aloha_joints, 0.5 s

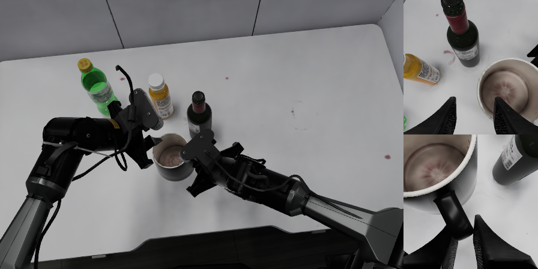R joints 57 96 -67 -14 41 24, 254 9 171, 38 30 -87, 63 -77 1, 14. L joints -20 83 -72 -22 58 54, 311 114 249, 28 -45 -85, -90 -42 -8, 35. Camera 34 21 968, 35 -2 -94, -9 -100 -2
[-0.345, 1.448, -1.253, -0.391, 1.006, 0.949, 0.35, 0.996, 1.674, -1.176, -0.237, 0.712, 0.421, 0.14]

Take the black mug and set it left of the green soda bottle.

[-0.345, 1.448, -1.253, -0.391, 1.006, 0.949, 0.34, 1.001, 1.668, -1.188, -0.237, 0.699, 0.419, 0.00]
